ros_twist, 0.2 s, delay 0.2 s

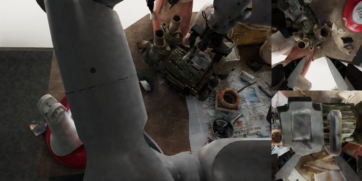R 421 -48 111, -11 11 -99, 69 72 0, 70. L 509 107 251, 2 0 -100, -30 95 -1, 55. Camera 2 200 838, 37 -3 -93, 0 -100 3

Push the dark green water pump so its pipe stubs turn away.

right_twist: {linear: {x: -0.002, y: 0.001, z: -0.015}, angular: {x: 0.06, y: 0.03, z: 0.00}}
right_gripper: {position: 0.070}
left_twist: {linear: {x: 0.000, y: 0.000, z: 0.000}, angular: {x: 0.00, y: 0.00, z: 0.00}}
left_gripper: {position: 0.054}
